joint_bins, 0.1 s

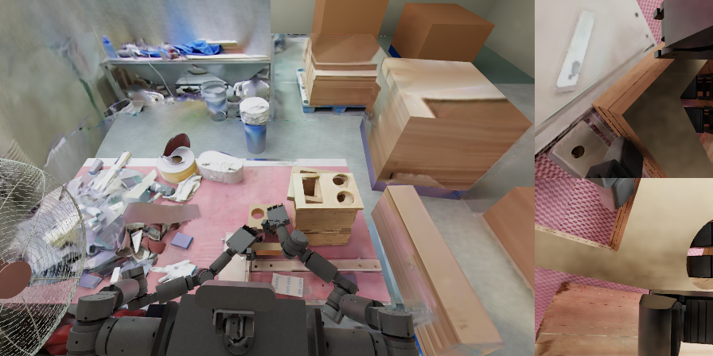R joints -66 105 -144 74 130 50 47, 575 -85 97, -4 -5 -100, -96 27 2, 64, tips -60 -60 141, -81 -136 145, -56 -154 142, -6 -90 64. L joints -118 -81 -21 71 -85 26 -131, 452 11 87, -7 -31 -95, 98 -19 -1, 42, tips -57 84 125, -65 137 125, -37 148 126, -11 105 33. Camera -100 -66 1216, 67 3 -74, 5 -100 1

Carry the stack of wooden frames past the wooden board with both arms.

130 128 128 126 132 124 127 26 128 128 128 128 128 128 128 128 128 128 128 128 134 127 124 133 120 130 142 0 128 128 128 128 128 128 128 128 128 128 128 128
